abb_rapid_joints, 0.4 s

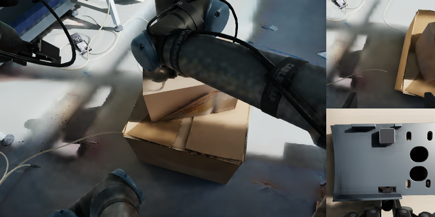R joints -43 -108 -87 -75 92 75, 509 48 591, 0 -1 -100, -47 -88 1, 17. L joints -47 -54 -110 -86 73 40, 372 363 795, 46 0 -89, 0 -100 0, 87. Camera 8 9 1158, 52 10 -85, 5 -99 -9
T_ROB_R: MoveAbsJ [-43.3,-107.6,-87.1,-75.3,91.5,74.5], vmax, fine, tool0;
T_ROB_R: g_MoveTo 17.4;
T_ROB_L: MoveAbsJ [-46.8,-54.0,-110.4,-85.6,73.1,40.1], vmax, fine, tool0;
T_ROB_L: g_MoveTo 87.0;

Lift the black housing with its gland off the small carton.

T_ROB_R: MoveAbsJ [-43.1,-103.4,-77.5,-89.0,91.8,72.7], vmax, fine, tool0;
T_ROB_R: g_MoveTo 0.1;
T_ROB_L: g_MoveTo 87.6;
